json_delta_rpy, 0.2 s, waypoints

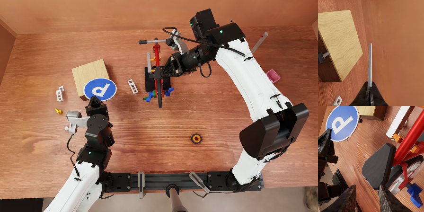R 360 9 240, -7 76 -65, 45 -55 -70, 26. L 298 274 169, 90 37 -24, 32 -16 93, 3. Camera 60 23 786, 32 2 -95, -1 -100 -2

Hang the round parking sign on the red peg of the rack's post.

{"right": {"position": {"x": -65.8, "y": -41.6, "z": -5.7}, "rotation": {"roll": 7.8, "pitch": -23.0, "yaw": 13.9}}, "left": {"position": {"x": -12.8, "y": -33.0, "z": 6.4}, "rotation": {"roll": 15.6, "pitch": 13.8, "yaw": -16.5}, "grip": 0.00}}
